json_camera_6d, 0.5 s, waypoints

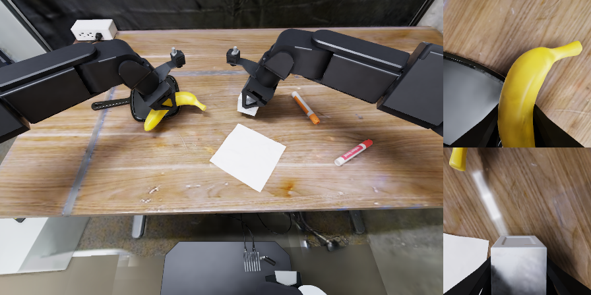R 75 -134 542, -33 34 88, 39 -80 46, 48. L -143 -123 541, 30 27 92, 58 71 -40, 33. Base. Camera 463, 0 -50 -87
{"right": {"position": [0.075, -0.134, 0.542], "rotation": [-0.860, -0.494, -0.126, 0.393, -0.799, 0.455], "gripper": 0.048}, "left": {"position": [-0.143, -0.123, 0.541], "rotation": [0.756, -0.653, -0.051, 0.584, 0.707, -0.400], "gripper": 0.033}, "base": [0.000, 0.000, 0.000]}

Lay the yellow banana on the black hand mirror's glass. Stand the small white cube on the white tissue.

{"right": {"position": [0.071, -0.070, 0.503], "rotation": [-0.856, -0.500, -0.132, 0.395, -0.796, 0.459], "gripper": 0.005}, "left": {"position": [-0.203, -0.157, 0.556], "rotation": [0.355, -0.928, 0.111, 0.924, 0.329, -0.195], "gripper": 0.000}, "base": [0.000, 0.000, 0.000]}
